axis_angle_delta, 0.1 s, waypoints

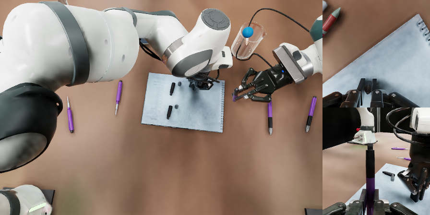R 396 -152 107, -41 86 -30, 90 43 0, 14. L 465 -16 24, -1 -1 -100, -63 -78 1, 14. Camera 111 90 748, 33 2 -94, 6 -100 0

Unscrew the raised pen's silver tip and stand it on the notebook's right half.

right position: 0.0 0.0 0.0; rotation: -0.74 0.61 0.27 0.7; gripper: 0.0
left position: 0.1 0.0 -0.4; rotation: 0.70 -0.40 -0.59 0.7; gripper: 2.8
